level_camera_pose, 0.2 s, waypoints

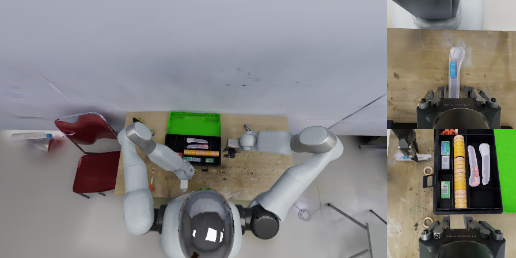R 194 1303 321, -31 95 3, 6 -1 100, 27. L -47 1449 191, 0 100 -1, -100 0 1, 40. Camera 1465, 0 94 35, 100 0 0
R549826330469595503506499600027 L488862298500600499400500501040

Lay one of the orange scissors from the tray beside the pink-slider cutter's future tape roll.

R549826330469595503507499600027 L488862298500600499400500500041
